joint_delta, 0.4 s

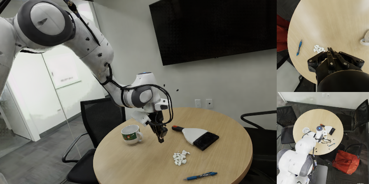R joints -16 35 1 -115 -2 151 17, 589 -150 114, 2 -1 -100, 51 86 0, 6. Camera -14 -514 560, 79 56 -25, 52 -83 -23

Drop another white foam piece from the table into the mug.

R640504491562519429732494
